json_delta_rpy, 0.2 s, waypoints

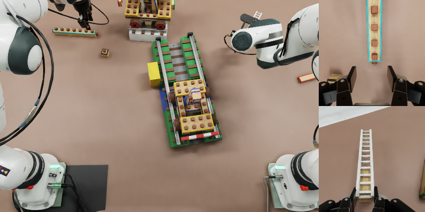R 626 -394 73, 59 -35 -73, -51 -86 0, 32. L 693 374 99, -3 0 -100, 99 -10 -3, 55. Camera -93 19 1035, 35 1 -94, 0 -100 -1

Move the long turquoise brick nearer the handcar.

{"right": {"position": {"x": 7.8, "y": 0.6, "z": -1.6}, "rotation": {"roll": -0.5, "pitch": -1.3, "yaw": 0.1}, "grip": 0.00}, "left": {"position": {"x": 4.4, "y": 0.2, "z": -15.5}, "rotation": {"roll": -0.5, "pitch": -0.9, "yaw": 0.4}}}
